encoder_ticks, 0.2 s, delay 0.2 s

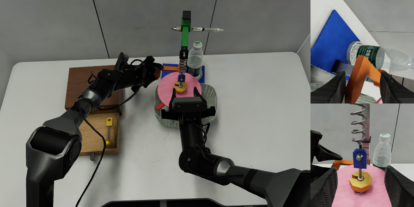R joints 52 104 -54 66 -55 -42, 403 -68 226, 98 3 -17, 3 -100 0, 51. L joints -17 132 -101 -74 29 5, 549 12 131, 53 -68 -51, 27 -44 86, 36. Camera 11 6 880, 48 2 -88, -2 -100 -3
2637,3237,1433,2798,1420,1574,51,1855,3545,894,1209,2378,2102,36

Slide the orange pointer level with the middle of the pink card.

2637,3237,1433,2798,1420,1574,52,1856,3530,884,1206,2380,2100,36
